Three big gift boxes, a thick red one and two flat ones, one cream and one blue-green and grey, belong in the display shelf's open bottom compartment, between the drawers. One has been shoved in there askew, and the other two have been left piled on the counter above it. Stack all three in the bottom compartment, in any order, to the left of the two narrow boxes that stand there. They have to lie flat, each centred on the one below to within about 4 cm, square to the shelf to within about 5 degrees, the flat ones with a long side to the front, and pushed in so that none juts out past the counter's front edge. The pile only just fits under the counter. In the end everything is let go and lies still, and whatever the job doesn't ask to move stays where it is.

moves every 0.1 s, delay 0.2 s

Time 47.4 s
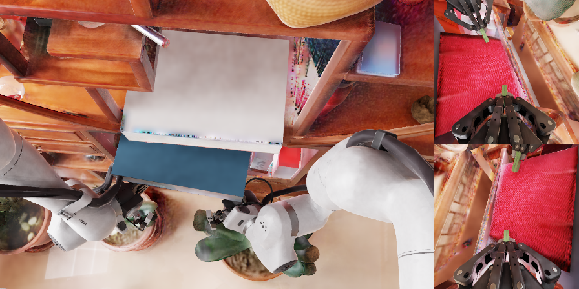C575 R504807316456541580481409536000e572668277 L460808316567540563470592473000e394664289

L487494528500497499500
L487494528501496499500
R500500501 L488494527501496499500e508492505
R500500502 L489495523501496499500e510493505
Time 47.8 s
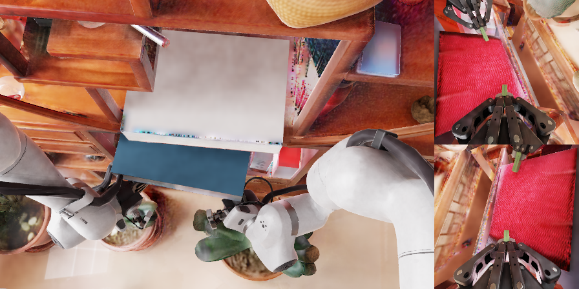C575 R504807317456541580481409536000e572668277 L459807317567541562470591473000e396663290

L491496519501496499500
L493497516500497499500
L494497513500496499500
L494498512499496499500
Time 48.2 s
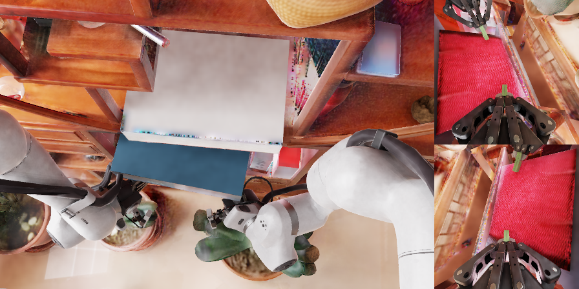C575 R504807317456541580480409536000e572668277 L459807318567540563470592474000e398663290

L494497512499497499500e505496503
L494497512500497499500e505496503
L494497512500497499500
L494497512499497499500
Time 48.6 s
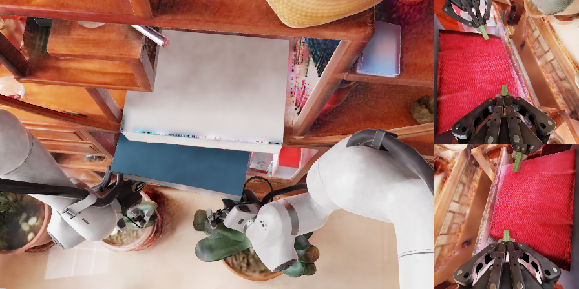C575 R504807317456541580480409536000e572668277 L459807318567540563470592474000e399663291

L494497512499497499500
L494497512499497499500
L494497512499497499500
L494497512499497499500
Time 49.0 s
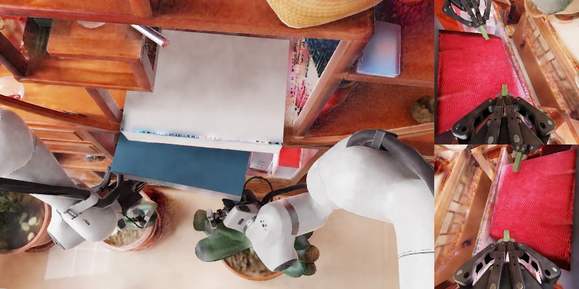C575 R504807317456541580481409536000e572668277 L459808318567539563470592474000e400663291

L494497512499497499500
L494497512499497499500
L494497512499497499500
L494497512499497499500
L494497512499497499500
L492496518499497499500
L490494525499497499500
L489494528499497499500
L488493530499497500500
L488494529e506490505
L489494526e507491505
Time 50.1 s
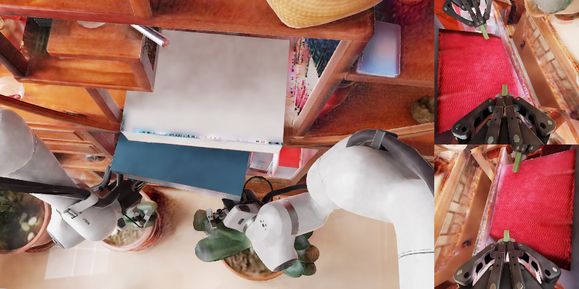C575 R504807317456541580481409536000e571668277 L459807319566539563470592474000e401662291

L491495522
R500501498 L492495521
R499500485500497501500 L492495505500499498500
R499499473500494501500 L492496490500500498500
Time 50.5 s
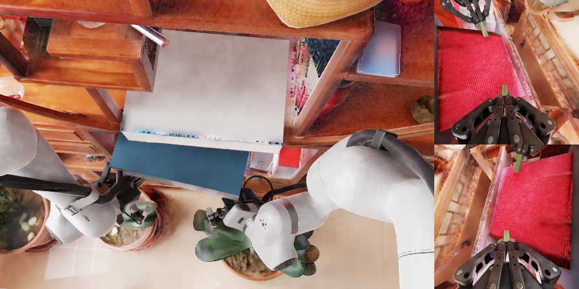C575 R504807318456540580481409536000e571668277 L458807321567540563469591474000e402661292

R499498467501493501500 L492496482501501498500
R499495457501489502500 L491496469500505498500
R499492452503487502500 L493496456500508498500
R499491457503488502500 L496496456500509498500
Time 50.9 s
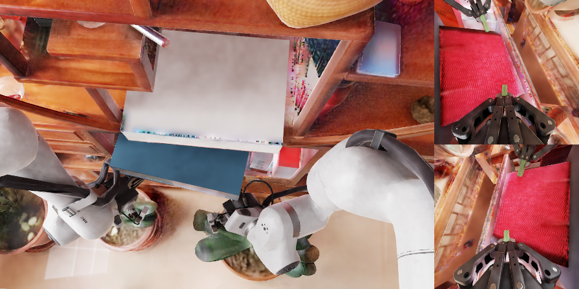C575 R503808310451542576478409535000e571668277 L455807318568539562470592475000e402661292

R499489455503486502500 L495495456500511498500
R497487452503484503500e486490504 L494494458500512498500
R497486453503483503500e482489504 L494493461500513498500
R497485450502482503500 L493492459500513498500
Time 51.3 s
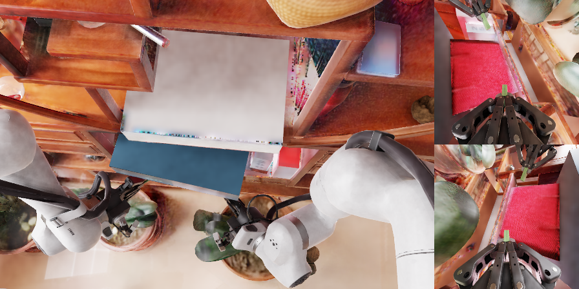C575 R503808299442541571475409532000e570668277 L452806309572538557468592478000e401662292

R496484448502481503500 L493491458500514498500
R496484451502482503500 L494491459500514498500
R498469460503486505500 L495477466500512496500
R498455468504490506500e493474508 L495462472501509494500
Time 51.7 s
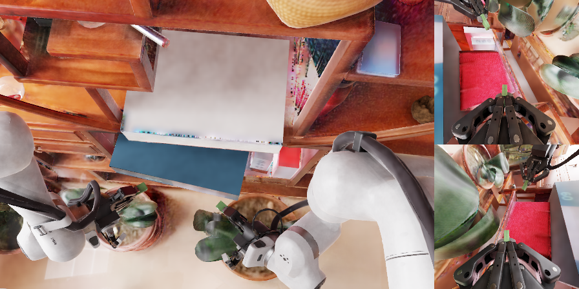C575 R502808285430540560470408526000e566666277 L448805300579537549467593482000e400661292

R498438479505493508500e498463512 L496444480502507493500
R498426486506495508500 L496431486503505492500
R498419491506497509500 L496423490503503491500e474445503
R499416493507498509500 L496419491504502491500e471442500
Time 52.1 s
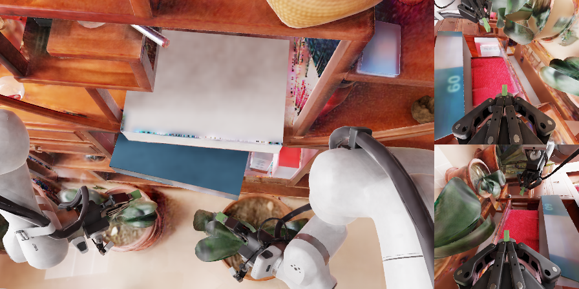C575 R501797280424533556474406521000e565660279 L446795296584531544471595487000e398656292

R501422497507499508500 L497424494503501492500
R503429501507499507500 L498431496503500492500
R505448500505500505500 L500450494502500494500
R505465498504500503500 L501468491501501496500
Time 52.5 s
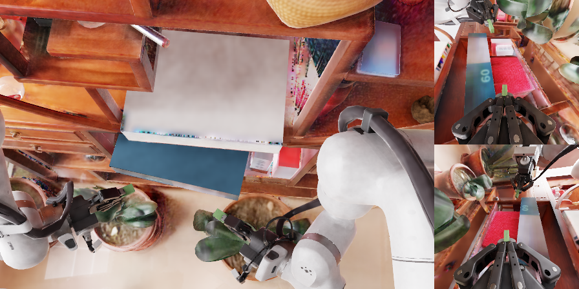C575 R500776281421524556482403516000e566648282 L445775298587522545480597491000e394643294

R504478495504500502500 L502481489
R502484493503500502500 L502488488
R502487493503500502500 L501490489
R502488494504500502500 L501491489
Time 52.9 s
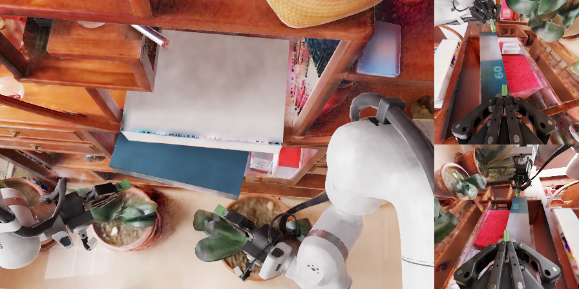C575 R501772282421524556482403516000e568643283 L445771298587521545481598492000e393638294

R502490496503500501500 L500492492
R502493499 L499493496
R501496500 L500496499
R500498501 L501498501
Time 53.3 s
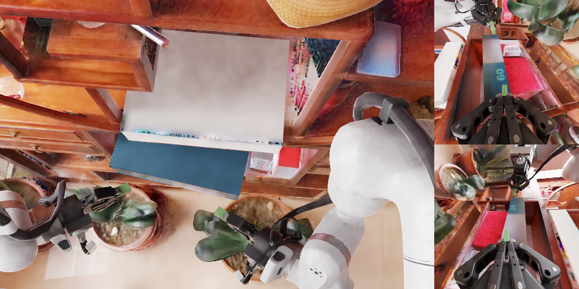C575 R501769280420521556484402514000e569643283 L445769295588520544482598492000e392638293

L503500501
L503501501
L502502500
R498501499 L500503500
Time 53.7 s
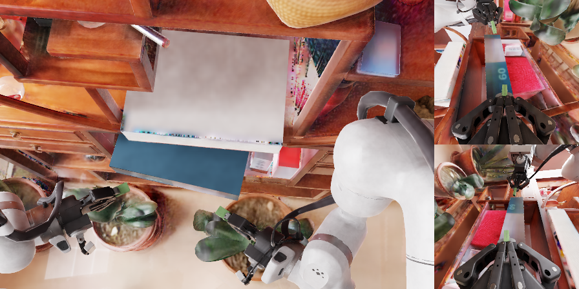C575 R501769280420521557484402513000e570642283 L445768295588519544483598492000e390637293

R498501499 L500503499
R498501499 L500503499
R498501499 L500503499
R498501499 L500503499
R498501499 L500503500
R499501499 L500502500
hold
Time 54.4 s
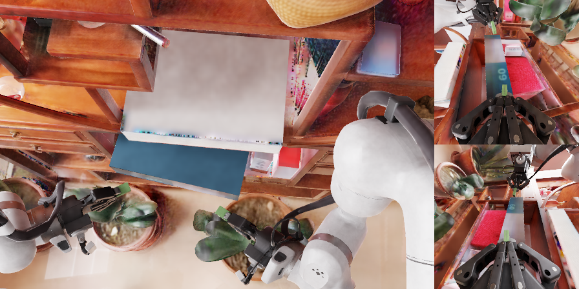C575 R501768280420521557484402513000e570642283 L445768295588519544483598492000e390637293

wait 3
Re515503500
Re530506499
Re544508498
R503501504e555511495
R504502505e559515492
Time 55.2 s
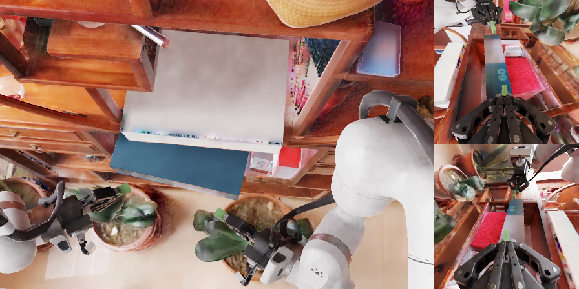C575 R500768279419521555483402513000e574642282 L445768295588519544482598492000e391637293

R503504503e557518489
R499505500e551521487
R496505498e546522485
R494504498e542521484
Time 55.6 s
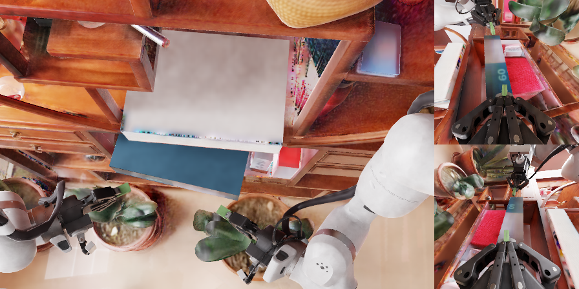C575 R502768281420521557483402513000e590645280 L445768295588519544482598492000e391637293

R495502499e541519482
Re542517480
Re543516477
R503499501e544516474
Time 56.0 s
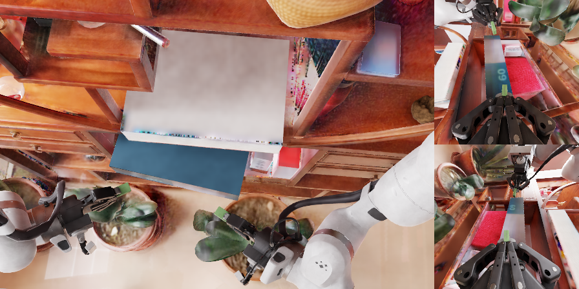C575 R500769280420521556484402513000e602650274 L445768295588519544482598492000e391637293

R503499500
R502499500
R499499498
R496499497
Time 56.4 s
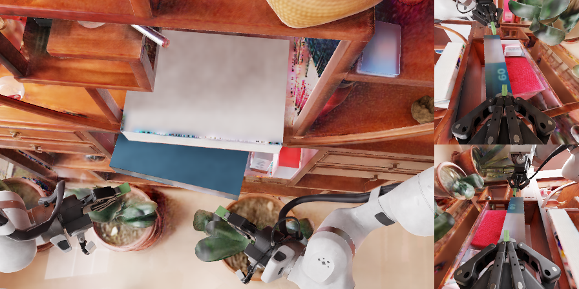C575 R502769281421521558484402513000e612654269 L445768295588519544482598492000e391637293

R496499498
hold
hold
hold
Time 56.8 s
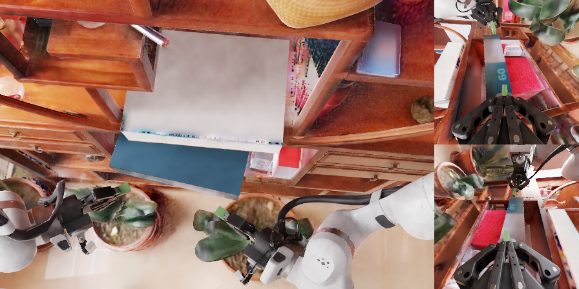C575 R500769280420521557484402513000e613655267 L445768295588520544482598492000e391637293

hold
R498500510500504500500 L498501504500497500500
R495500519500508500500 L496501509500494500500
R498500525500510500500 L499500511500493500500
R502501528500511500500e488499507 L503498512500494499500
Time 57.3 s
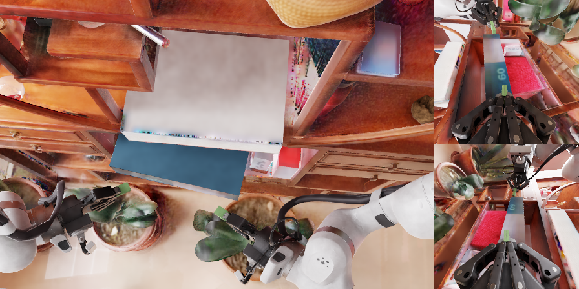C575 R500768282421520557484402513000e613655268 L444769296587520545482598491000e391637293

R508502527500511500500e487497508 L508497512500495499500
R511503526500511499500 L510496513500495499500
R513503524499510499500 L511496512500495499500
R516502527499511499500 L511496511500496499500
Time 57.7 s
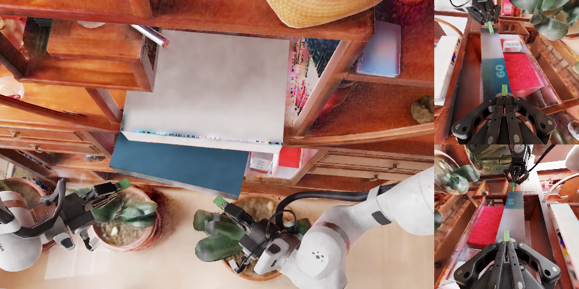C575 R500768288425520563485402513000e612655268 L445769300584520550482598491000e391637293

R520501532500513499500e489490509 L511496511500496499500
R522501536500513499500e488488510 L510497510500496499500
R520501532500511499500 L508497510500496500500
R518501529500509499500 L507497511500497500500
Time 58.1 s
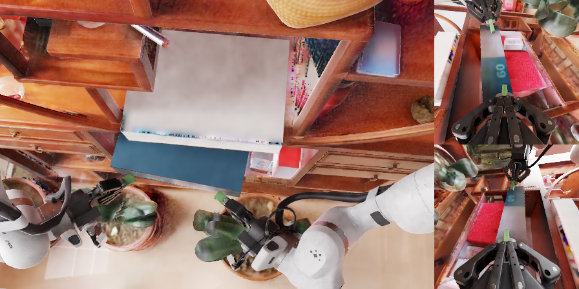C575 R501769292429520568486402515000e610655269 L448769302583520552483598490000e392637293

R518500528499509500500 L507496511500497500500
R518500527499509500500e486487510 L507496511
R518500527499509501500e484487511 L506496511
R517500526499508501500 L506496512501497500500
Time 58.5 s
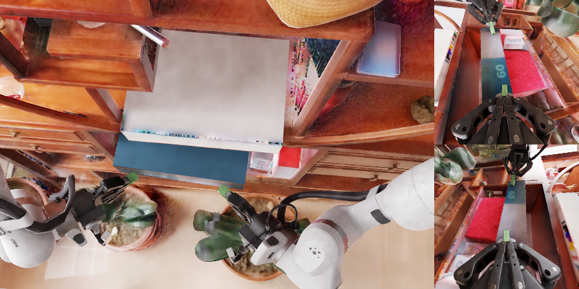C575 R504769296432520571486402515000e608654271 L450769303582520554483598489000e392638293

R516500525499507500500 L505496512
R516500523499507500500 L504496511
R515500521499507500500 L504496510
R514500520499506501500e484488509 L503496509
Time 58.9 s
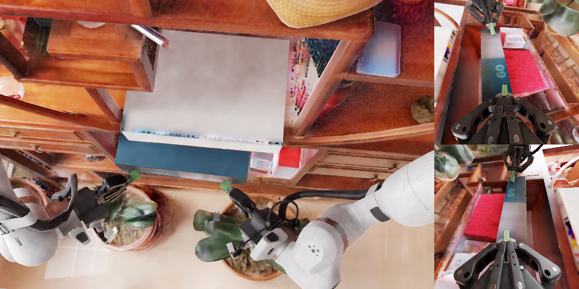C575 R504769298434520572486402515000e606653273 L451769304581520555483598489000e392638294

R513499518499506501500e485488509 L502496509
R513499517499505501500 L502496508
R513499516499505500500 L501496508
R513499516499505500500 L501496508
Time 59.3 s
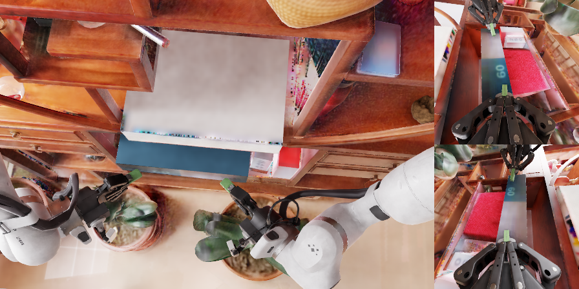C575 R505769299434520573486402515000e604651274 L451769305581520555483598489000e392638294

R512499515499505501500 L501496507
R511500512499504500500 L500496506
R508500508 L497496503
R506500504 L496497502
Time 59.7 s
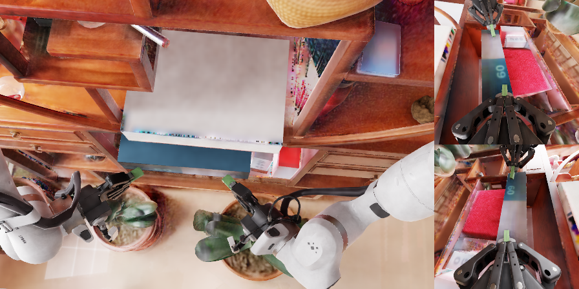C575 R507769303437521575487402516000e602650275 L453769306581520555484598489000e393637294

R504500501 L495498500
R502500499 L496499499
R501500498 L497499498
R500500498 L498499498
